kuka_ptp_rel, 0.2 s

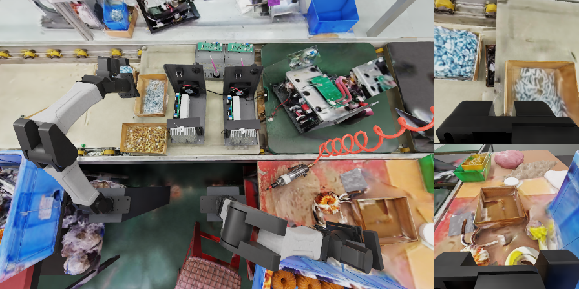R joints -107 91 52 4 -15 -9, -89 -667 163, 1 -84 -55, -100 0 -1, 37. L joints -11 125 98 -32 0 -12, 495 150 106, 51 -9 -86, 0 -99 11, 3. Camera 82 -227 853, 23 0 -97, -1 -100 0

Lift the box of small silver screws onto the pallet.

L: PTP_REL {A1 -0.03, A2 0.00, A3 -0.18, A4 -0.01, A5 0.69, A6 0.03}
L: GRIP(27.4)
